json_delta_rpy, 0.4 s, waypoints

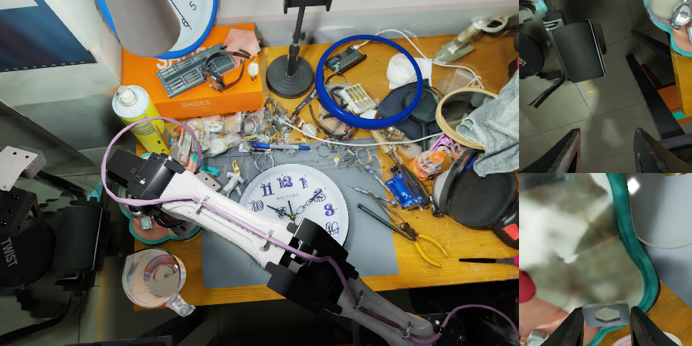R 265 149 35, -10 8 -99, -71 -70 2, 30. L 269 376 188, -1 0 -100, -34 -94 0, 35. Camera 146 -1 760, 27 -2 -96, -8 -100 0

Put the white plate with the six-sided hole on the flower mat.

{"right": {"position": {"x": -0.1, "y": 2.6, "z": -3.1}, "rotation": {"roll": 0.5, "pitch": -0.1, "yaw": -0.9}, "grip": 0.28}, "left": {"position": {"x": -0.3, "y": -0.1, "z": 0.0}}}
